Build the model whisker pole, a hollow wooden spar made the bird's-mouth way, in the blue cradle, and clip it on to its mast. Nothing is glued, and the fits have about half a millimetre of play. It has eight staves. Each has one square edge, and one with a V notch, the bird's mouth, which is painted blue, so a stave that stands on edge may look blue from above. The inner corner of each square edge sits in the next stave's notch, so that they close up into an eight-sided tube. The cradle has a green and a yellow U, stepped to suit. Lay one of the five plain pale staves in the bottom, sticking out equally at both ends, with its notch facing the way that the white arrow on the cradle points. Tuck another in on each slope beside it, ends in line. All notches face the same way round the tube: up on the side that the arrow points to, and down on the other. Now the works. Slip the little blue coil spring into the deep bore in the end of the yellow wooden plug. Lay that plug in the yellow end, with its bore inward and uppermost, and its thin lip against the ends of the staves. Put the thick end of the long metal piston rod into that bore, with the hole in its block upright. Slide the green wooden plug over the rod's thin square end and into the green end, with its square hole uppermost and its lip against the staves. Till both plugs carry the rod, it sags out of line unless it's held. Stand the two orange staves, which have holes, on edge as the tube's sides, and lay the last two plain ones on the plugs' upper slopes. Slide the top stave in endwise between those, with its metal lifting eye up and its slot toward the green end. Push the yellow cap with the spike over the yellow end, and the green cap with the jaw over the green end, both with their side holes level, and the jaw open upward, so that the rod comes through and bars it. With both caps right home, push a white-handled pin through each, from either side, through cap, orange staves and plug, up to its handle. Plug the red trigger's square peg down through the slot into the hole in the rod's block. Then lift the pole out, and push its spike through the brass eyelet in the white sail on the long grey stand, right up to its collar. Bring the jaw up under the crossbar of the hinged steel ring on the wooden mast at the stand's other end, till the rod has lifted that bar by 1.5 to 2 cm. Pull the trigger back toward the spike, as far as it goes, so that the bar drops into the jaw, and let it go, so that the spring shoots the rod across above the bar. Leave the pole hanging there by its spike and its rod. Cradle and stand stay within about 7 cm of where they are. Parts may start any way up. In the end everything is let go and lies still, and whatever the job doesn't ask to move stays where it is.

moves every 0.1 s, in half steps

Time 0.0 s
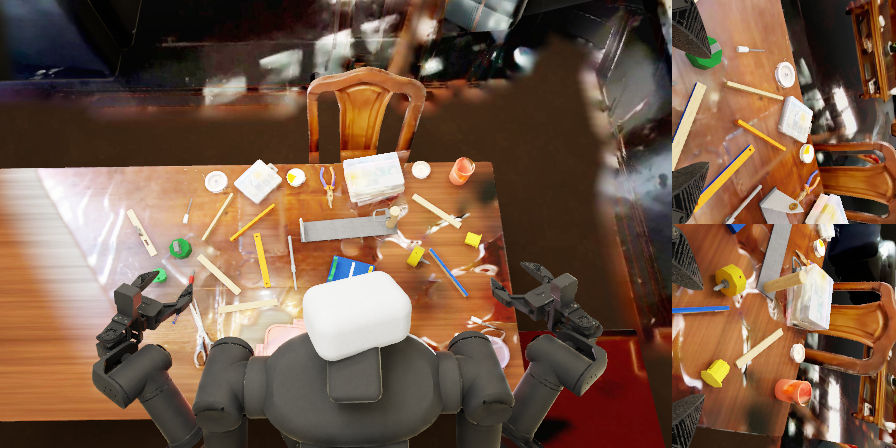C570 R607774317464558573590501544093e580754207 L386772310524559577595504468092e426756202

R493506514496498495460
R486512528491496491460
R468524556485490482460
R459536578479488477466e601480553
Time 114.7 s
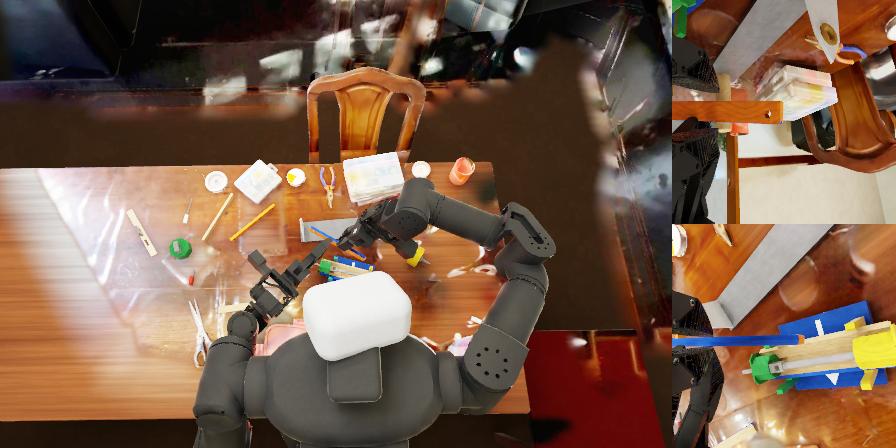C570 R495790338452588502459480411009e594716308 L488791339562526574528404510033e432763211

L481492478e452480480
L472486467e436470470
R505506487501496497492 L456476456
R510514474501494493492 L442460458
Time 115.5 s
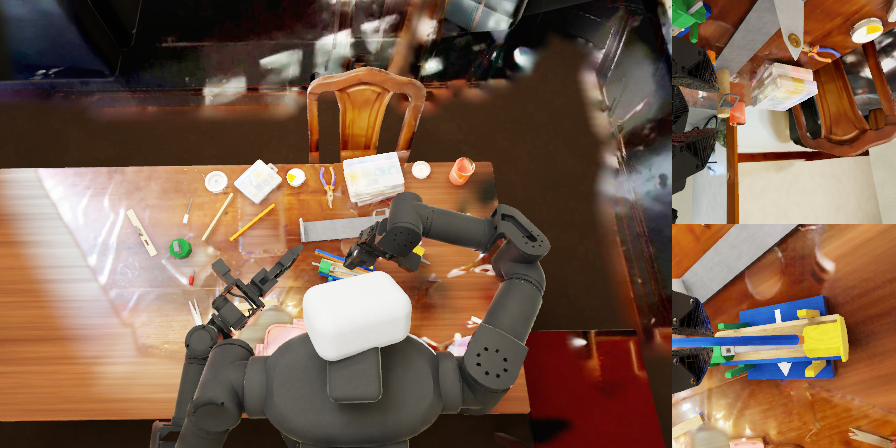C570 R501799324467594501469490405009e592718309 L467776329562525574527404510033e412750202

R520544432501484482492e484498509 L478486499
R512532453500488489492e489490509 L491496500
R510516482499494494492
R503506492
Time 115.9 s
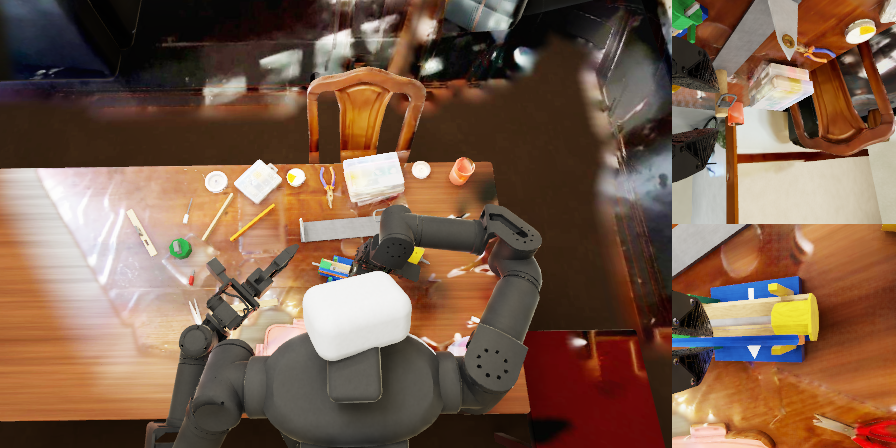C570 R503804316474596499475492403009e590717310 L465775329562526574528404510033e410749201

hold
hold
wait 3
R503508497502500495492
R505514496502502490492
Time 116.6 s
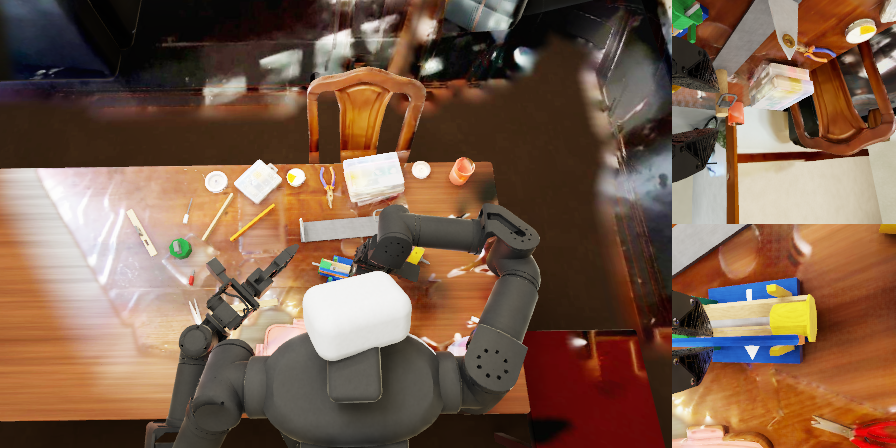C570 R504805316476597499475493404009e589717311 L465775329562526574528404510033e410749201

R502518495501500493492
R502516499
R498512501e498488505
R493510499e495484509
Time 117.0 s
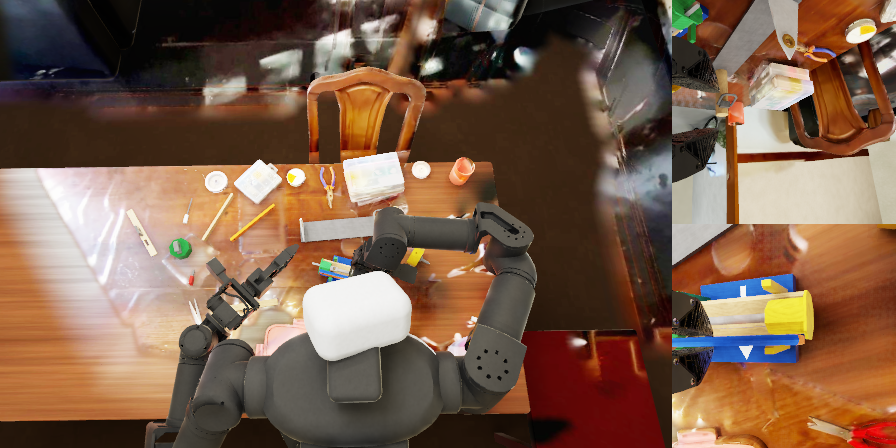C570 R503808315478598500475494403009e587717312 L465775329562526574528404510033e410749201

R497510503501500502492
R500512500501500506492
R504514498501502506492
R502514495501502506492
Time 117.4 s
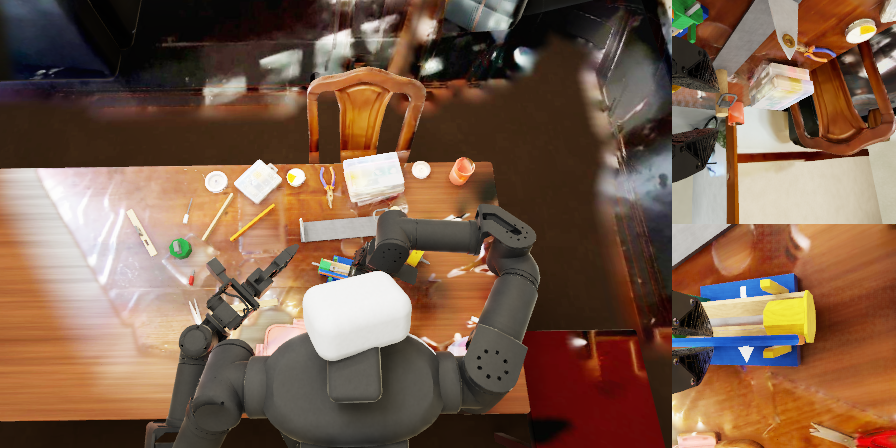C570 R503810316475597501475494403009e588717311 L465775329562526574528404510033e410749201

R501514497
R503514497
R501512497
R502512499
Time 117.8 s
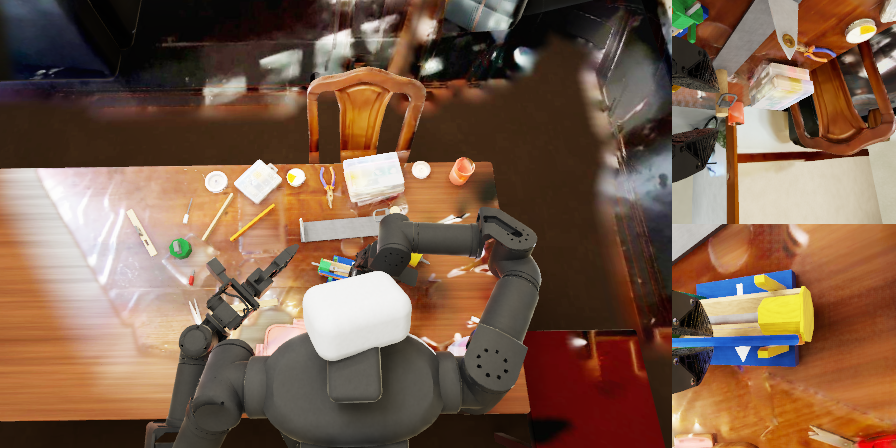C570 R503812316474596501475494403009e590719310 L465775329562526574528404510033e410749201

R500512500
R499512498
R500510500
R500510500
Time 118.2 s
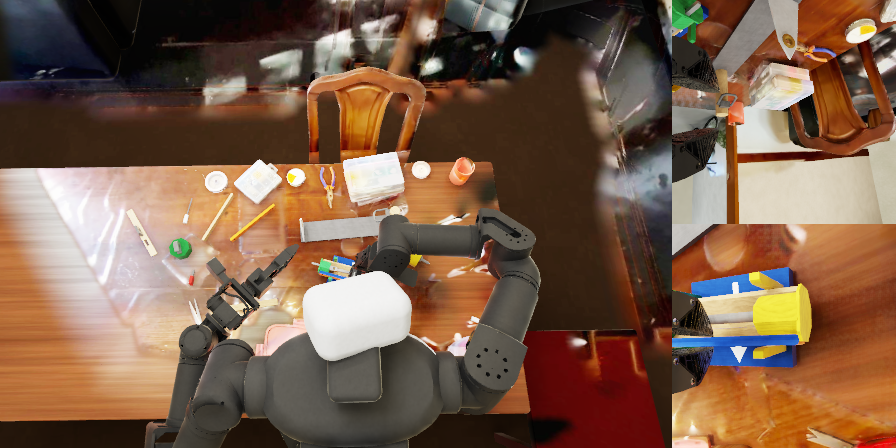C570 R503814315474596501475494403009e589720310 L465775329562526574528404510033e410749201

R500506500
hold
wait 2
R500502500500500500514
hold
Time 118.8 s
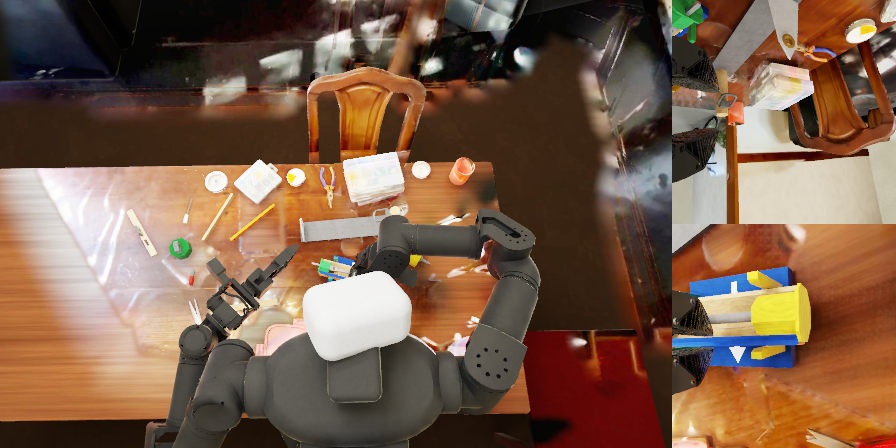C570 R503814315474597501475494404013e589720309 L465775329562526574528404510033e410749201

hold
R499500498500500500495
R501500502500500500492
R500500500500500500493
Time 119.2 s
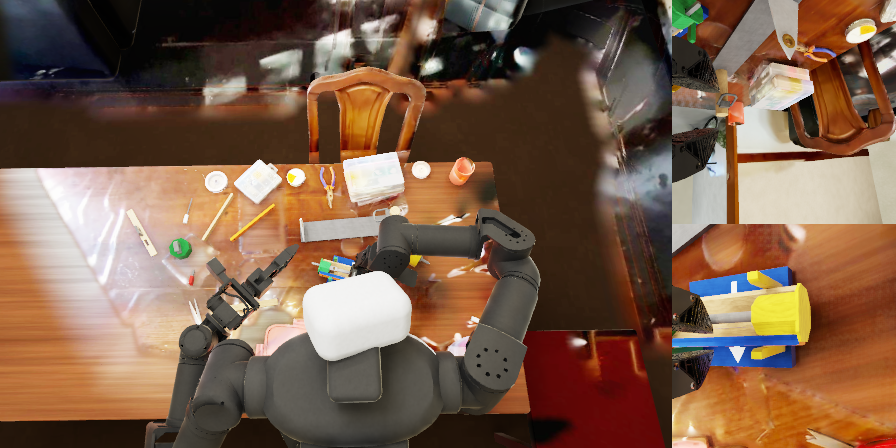C570 R503814315474596501475494403014e589720309 L465775329562526574528404510033e410749201

hold
hold
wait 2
R502494499
R502488499
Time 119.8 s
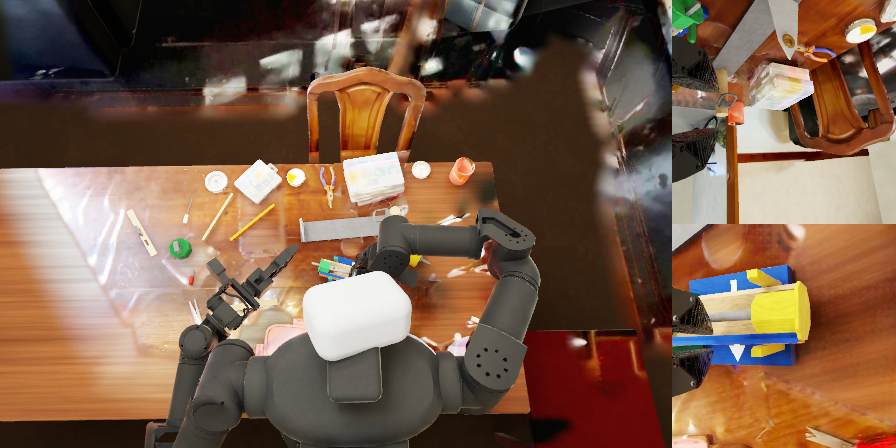C570 R503814315474596500475493404012e589720309 L465775329562526574528404510033e410749201

R508472503
R511460504
R511454506
R511454506
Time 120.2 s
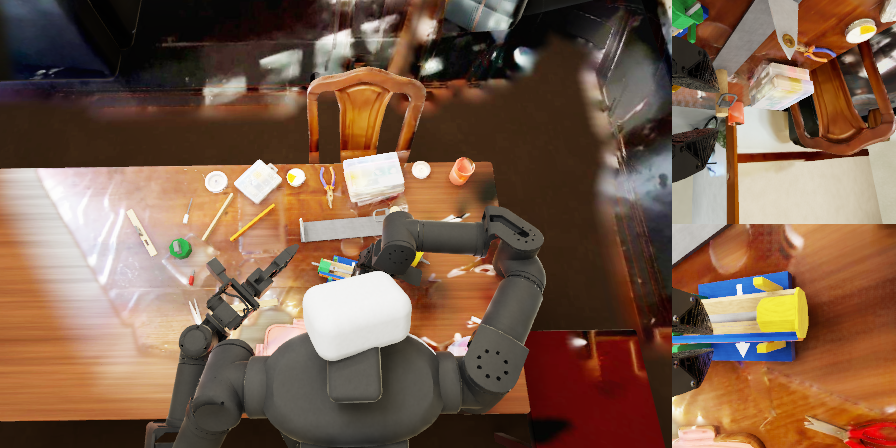C570 R505807314474597500475493404012e592716310 L465775329562526574528404510033e410749201

R507472506
R501488506
hold
hold
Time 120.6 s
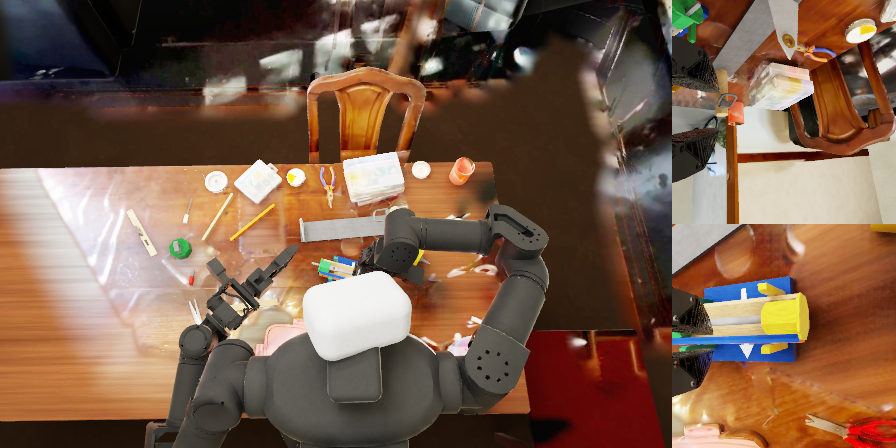C570 R506804315474596500475493404012e593715310 L465775329562526574528404510033e410749202

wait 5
L492504506501502508494
L485510511505506515494
L467520524508510532494
L451530533508514542500
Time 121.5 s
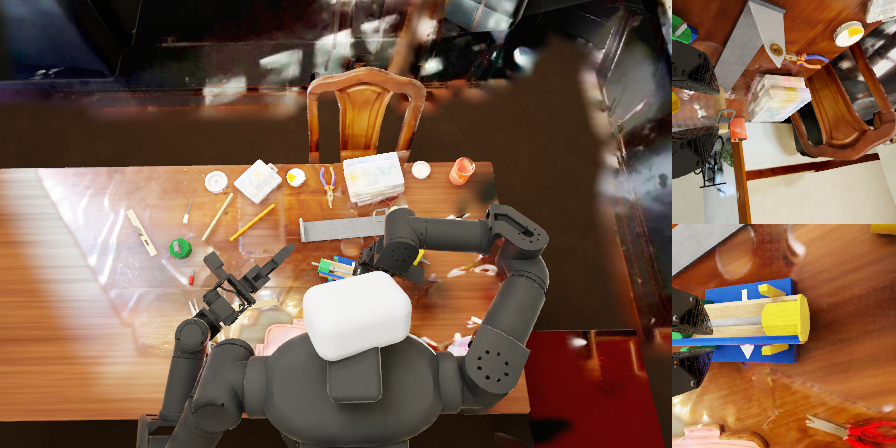C570 R506804315474596500475494404012e593715310 L461778332562533571543410505029e404748207

L438536543511520552500
L432542548511526559500
L429544552511530559500
L431546551510532557500
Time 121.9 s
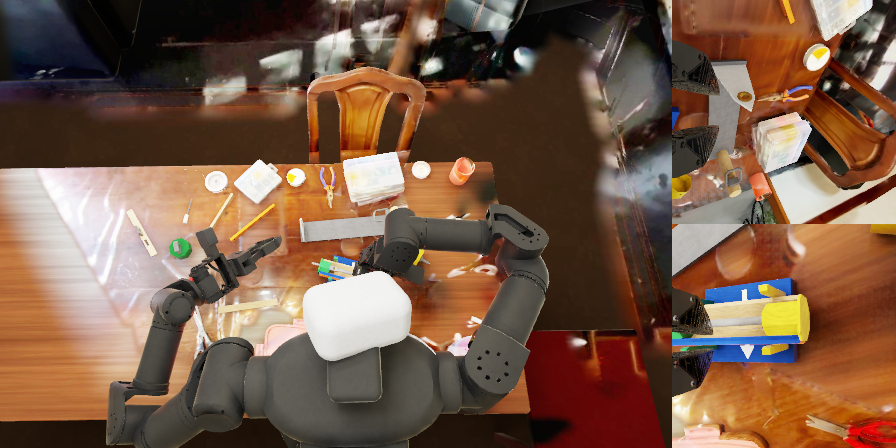C570 R506804315474597500475494404012e593715310 L448787341557552563574434487028e390743223

L433552550509534553500
L434554548506536552500
L434560548506538552500
L434560548505542550500
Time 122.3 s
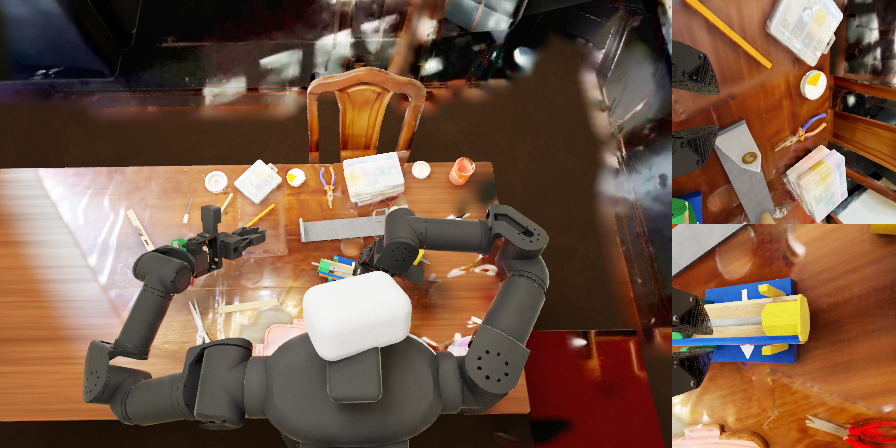C570 R506804315474597500475494404012e593715310 L434799350550569552586467461028e380734242

L435566545502544548500
L433568546502544548500
L442564542501542541500
L451556538500540533500
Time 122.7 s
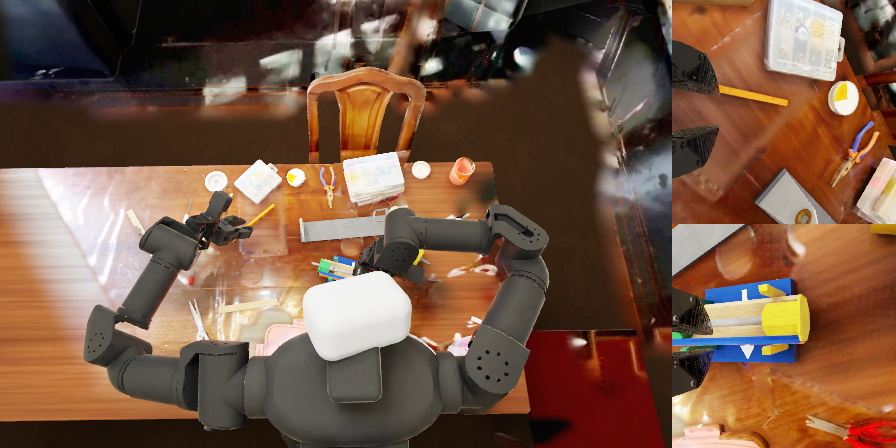C570 R506804315474597500475494404012e593715310 L420812359540583539576494435028e379730258

L467542528499528522500
L480530518498518514500
L493514508499508507500
L500504504
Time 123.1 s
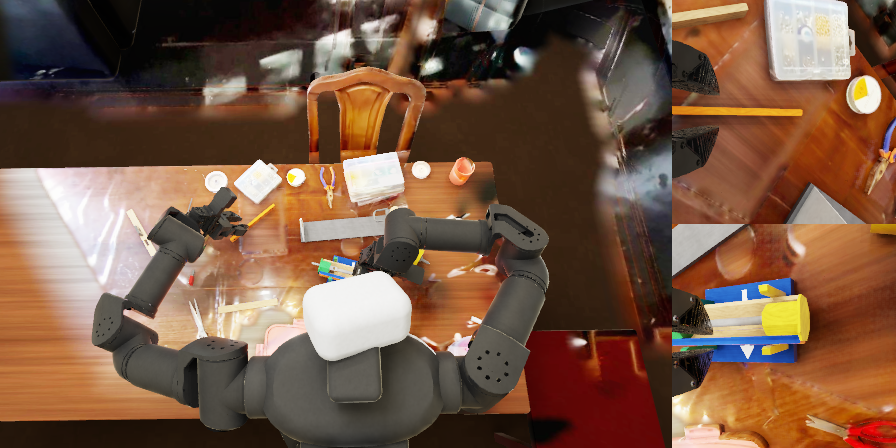C570 R506804315474597500475494404012e593715310 L416816362536587534568500427028e381731264

hold
hold
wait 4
L504512505
L509524509
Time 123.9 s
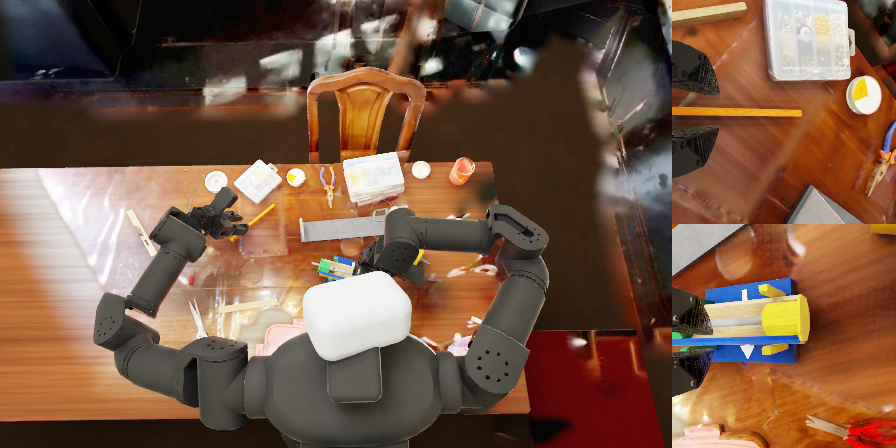C570 R506804315474597500475494404012e593715310 L417818363536587534568501427028e382732265

L514532511
L515532513
L514528511
L510522508
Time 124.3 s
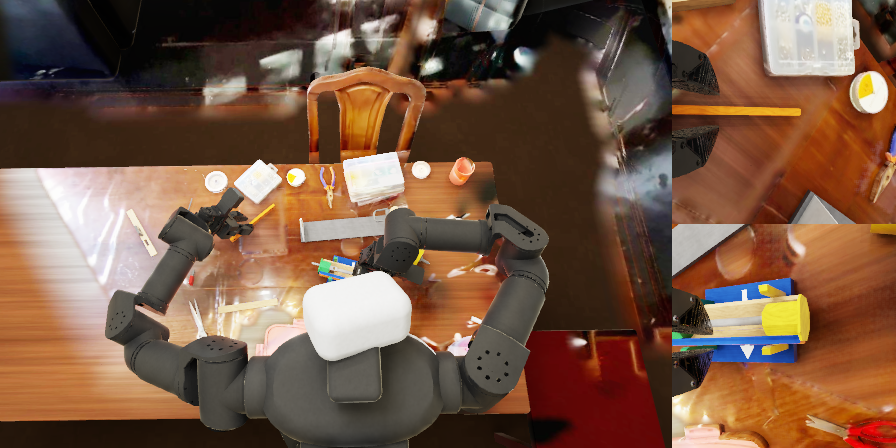C570 R506804315474597500475494404012e593715310 L420824365536587534568500427028e386735267

L505514506
L504510505
L502506504
hold
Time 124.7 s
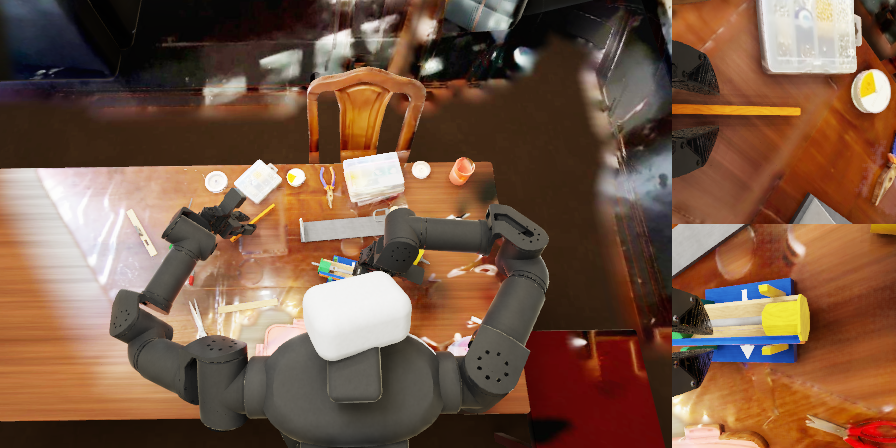C570 R506804315474597500475494404012e593715310 L421826366536587534568500427028e387737268

hold
hold
hold
L500500500500500500472
L500500500500500500472
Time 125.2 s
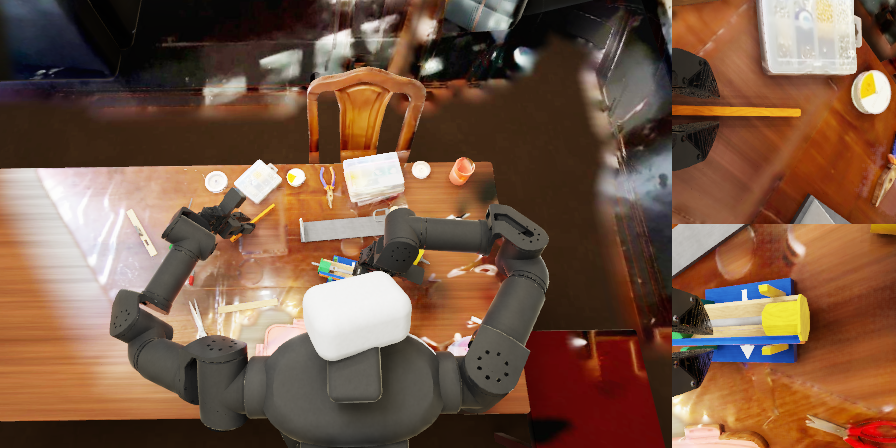C570 R506804315474597500475494404012e593714310 L421826366536587534568500427014e387737268

L500500500500500500481
L500500500500500500493
L500500500500500500493
L500500500500500500493
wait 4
R509484500 L500494500
R516470502 L500488500
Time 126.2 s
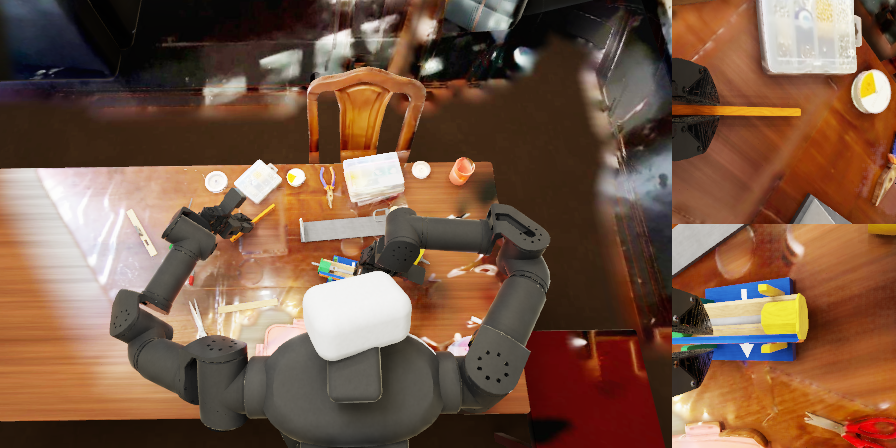C570 R507802315474597500475493404012e594713309 L421825366536587534568500427008e387736268

R531436506 L505464498500502500493
R544410504 L509444496500504500493
R551398510 L528418489501510502493
R553400511 L545402482501516502493
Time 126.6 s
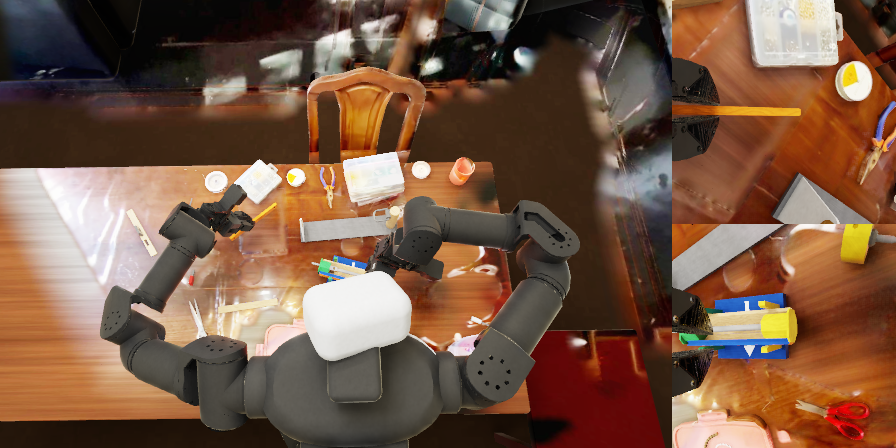C570 R516785315474597499475493404012e601703307 L425814363537588531565500424008e384732268

R541426508 L564388476501522502493
R527450507 L568384471500524504493
R513478501e514464492 L580390468502528504493
R503492503e507468497 L587398465502530504493e503484527
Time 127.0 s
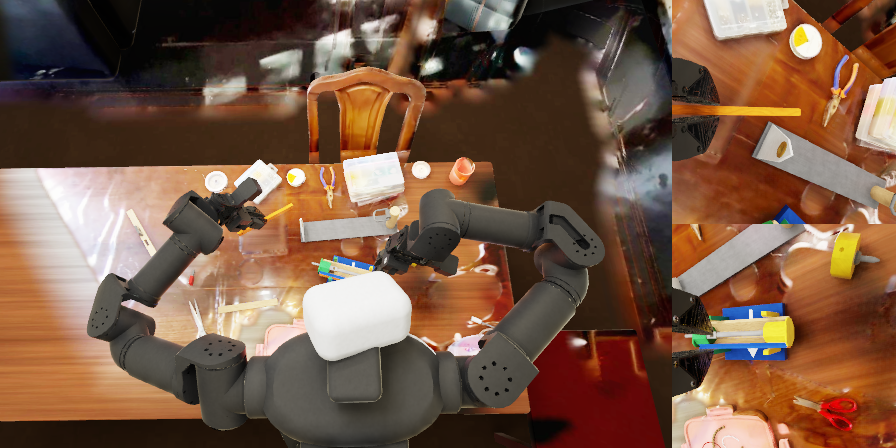C570 R520777316473596500475493404012e606696304 L439792356539589523550500414008e381726271

R504500500 L597430456499534503493e514496531
L615454452500538500493
L619494444498540501493
L622518440500542500493
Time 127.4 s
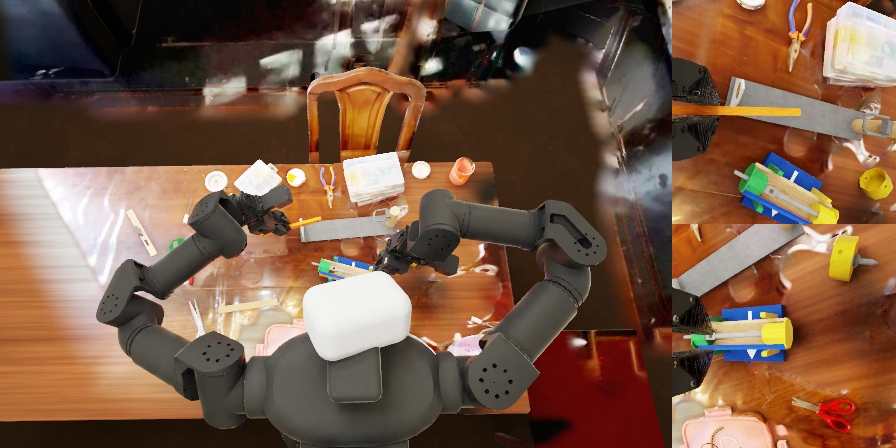C570 R521777316474597501475494403012e606694304 L461786347543589512526501404008e386726278

Re503480497 L623540438497542499493
Re501476497 L621546437497542499493
R505502502 L621552437498540496493
L617556438498540496493e558546526
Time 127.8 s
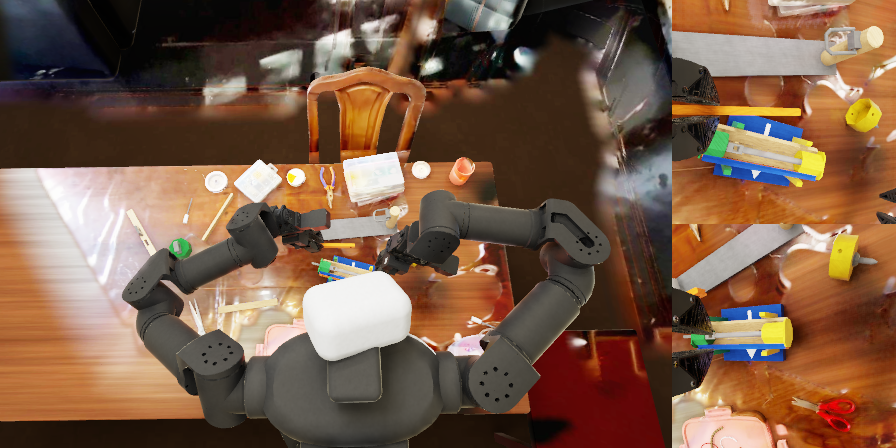C570 R521777316474597501475494403012e607691304 L482793337546589501501500400008e393731284

L608556442498536496493e559544524
L603554442498534495493
L572540461498524496493
Re500484500 L546526475498516496493
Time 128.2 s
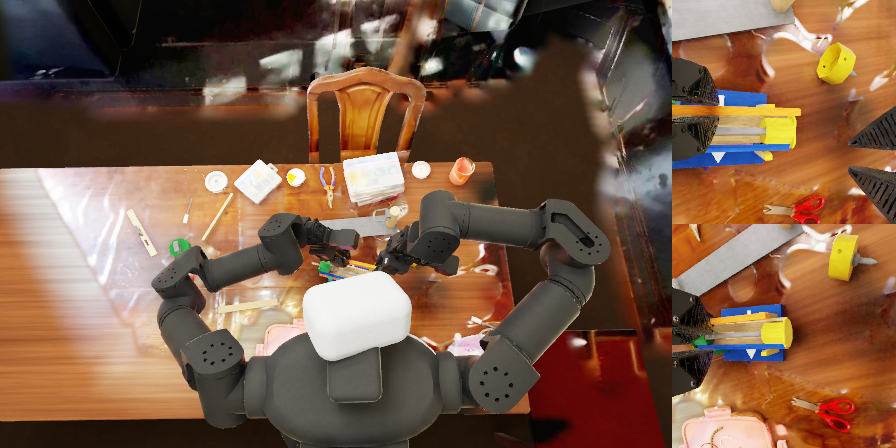C570 R521777316474596500475493404012e607691304 L503803327548587489477500403008e404738289

Re500484500 L519512489499508498493
L505506496
hold
hold
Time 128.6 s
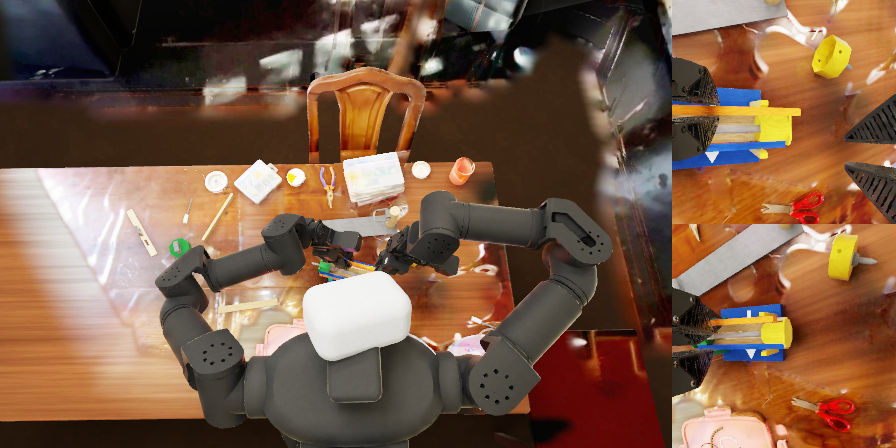C570 R521777316474597501474494404012e607689304 L504804326548587488475500403008e405739289

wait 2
L500508500498500501493
L499516498496500502493
L499520498
L500520500
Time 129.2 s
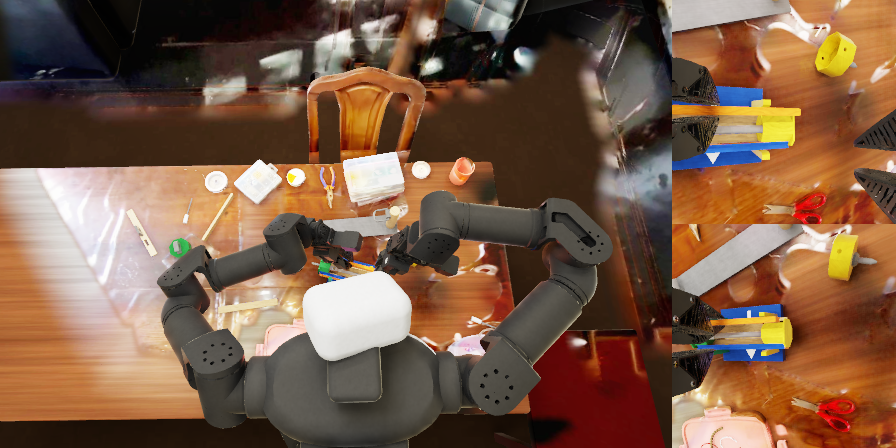C570 R521777316474597501474494404012e607689304 L504807326548587486475499403008e406740289

L500520500
L499518498
L499516498
L500514500
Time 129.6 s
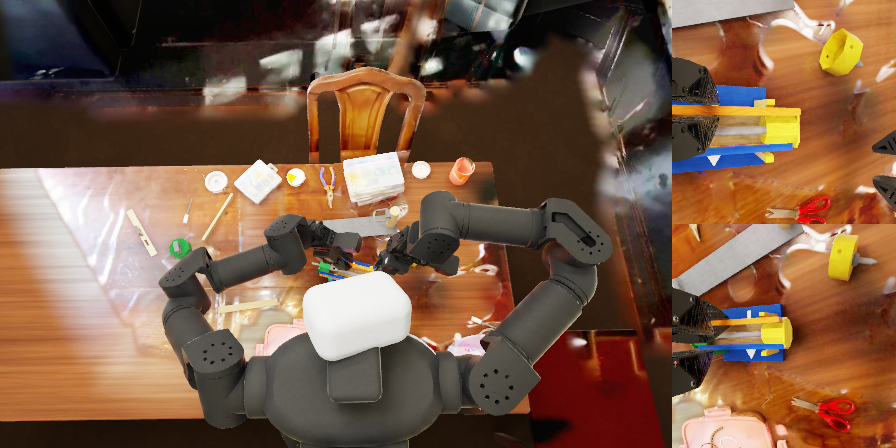C570 R521777316474597501474494404012e607689304 L504810326547587486475499403008e407740289

L500512500
L499512498
L499512498
L500512500
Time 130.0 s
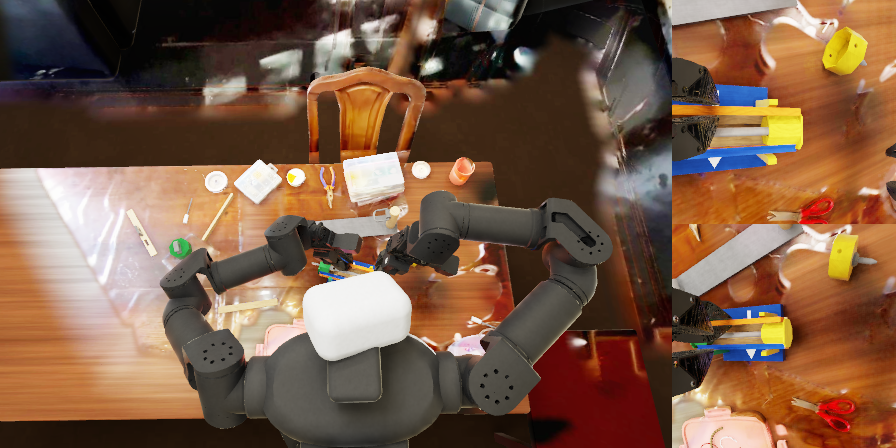C570 R521777316474597501475494404012e607689304 L504812326547587486475499403008e407741289

L502510499
L500508500
L500506500
hold
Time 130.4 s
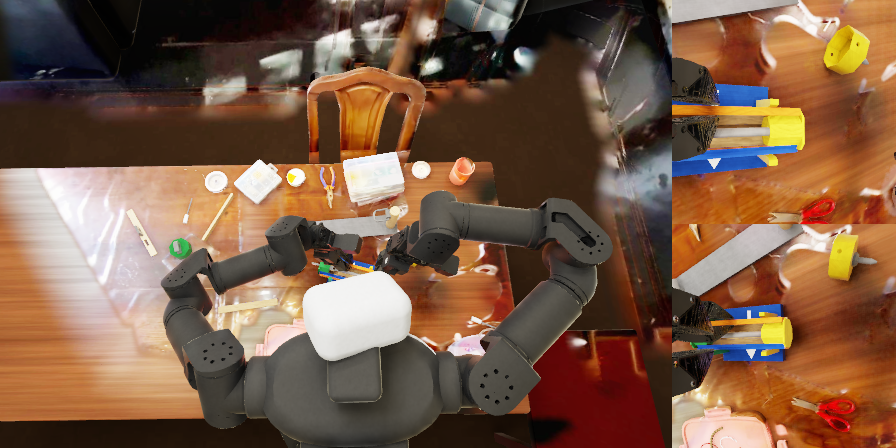C570 R521777316474597501475494404012e607689304 L504813326548587486475498403008e407741288

hold
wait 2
L500500500500498500514
L500500500500500500505
hold
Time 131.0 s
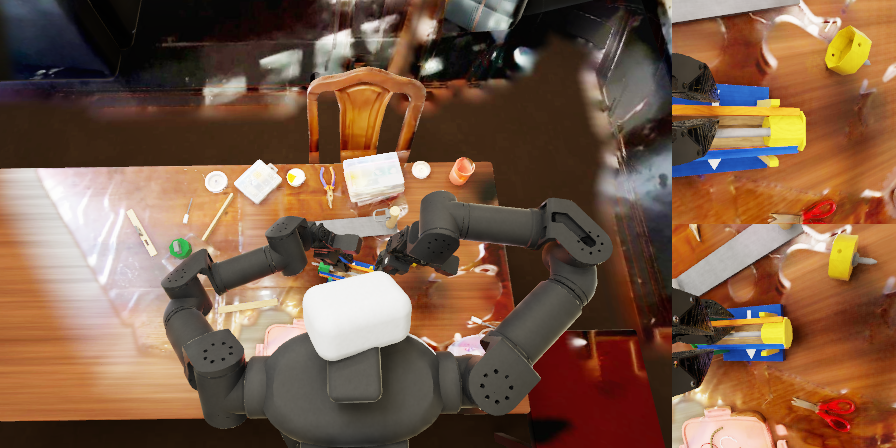C570 R521777316474597501475494404012e607689304 L504814326548587486475498403014e407742288

hold
hold
hold
L496494500
L494488501
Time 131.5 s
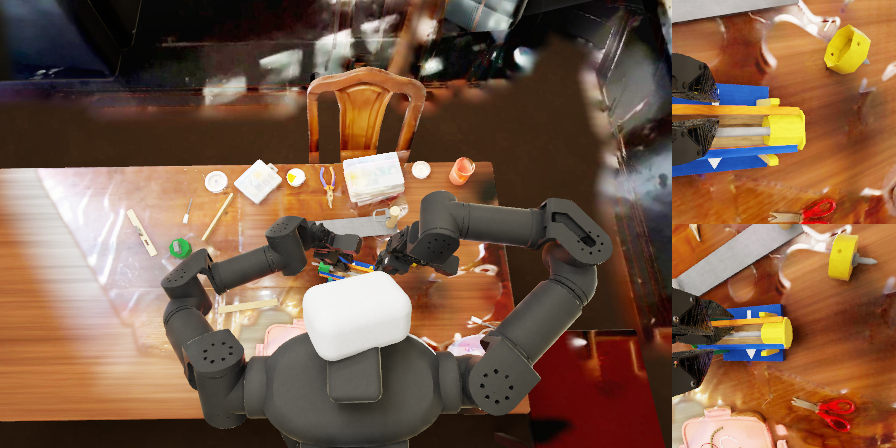C570 R521777316474597501475494404012e607689304 L504813326547587486475498403014e407741288

L486474504
L480464509
L476460511
L478460510
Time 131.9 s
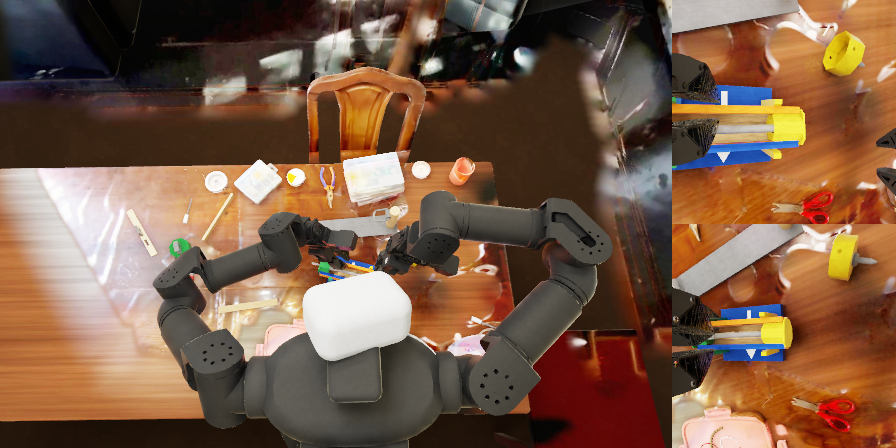C570 R521777316474597501475494404012e607689304 L500807327547587486474498403014e404739288

L485474507
L494490505
hold
hold
hold
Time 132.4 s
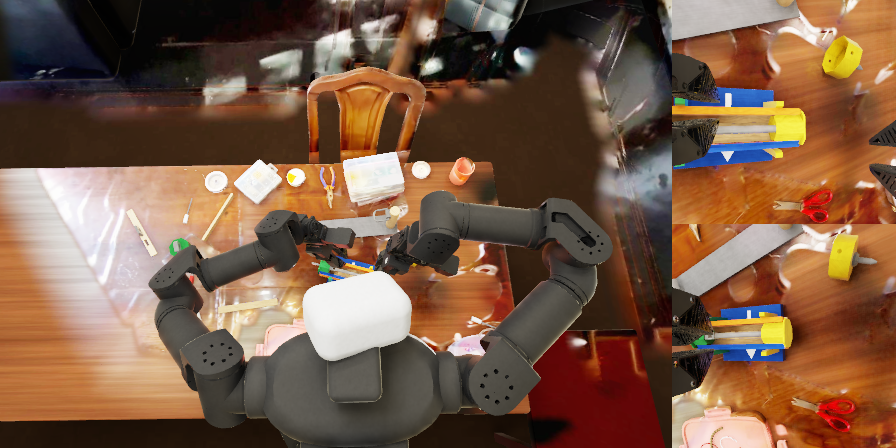C570 R521777316474597501475494404012e607689304 L499805328547587486475499403014e402737288

L486496493500496500525
L471494489500494500525
L441492476500492500520
L418490469501488502508
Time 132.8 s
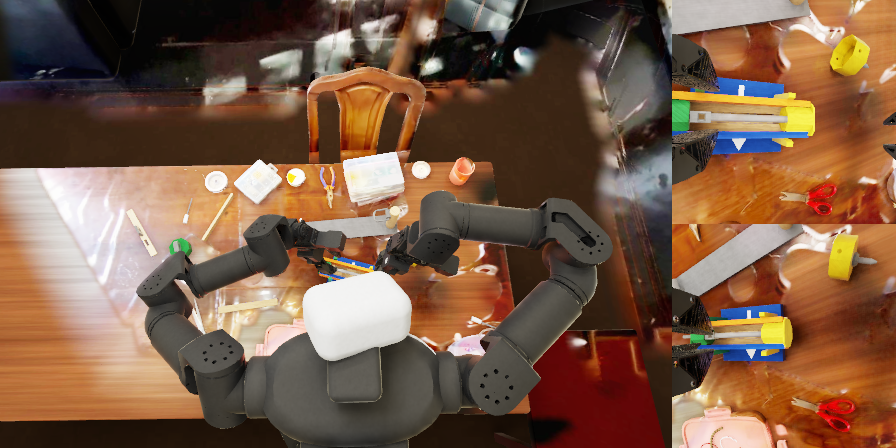C570 R521777316474597501475494404012e607689304 L491803324548587488479499402036e395735282

L395490462501484502500
L385492455501484502500
L378502454501484502500
L380510453501484502500e427430397
